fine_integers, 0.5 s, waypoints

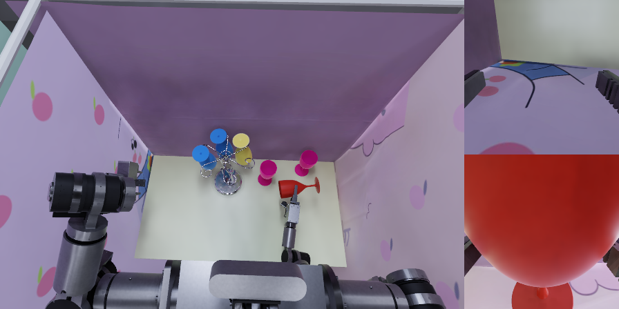R 411 -225 200, 98 -16 13, -12 7 99, 69. L 378 430 333, 30 -3 -95, -95 1 -30, 78. Camera 52 38 1330, 42 2 -91, 3 -100 -1
41113,-22540,20030,11407,10291,11021,6862,37840,43030,33300,-20482,20858,-3415,7763

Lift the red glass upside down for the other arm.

40000,-13184,24541,5805,12304,10450,2818,37862,43026,33273,-20475,20868,-3411,7763
